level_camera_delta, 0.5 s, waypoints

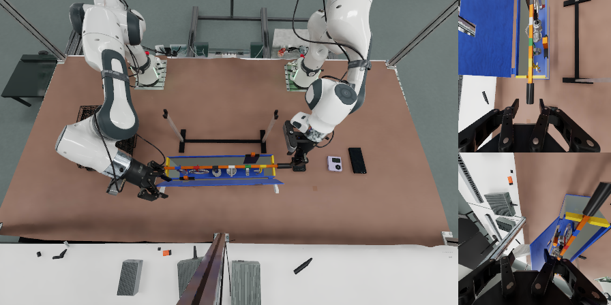R -232 711 90, 59 75 -29, -1 36 93, 69. L 274 772 224, -16 95 -27, -2 27 96, 52. Camera 1050, 0 95 31, 100 0 0

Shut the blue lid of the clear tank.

R497490541488499499490 L500500500500500500501
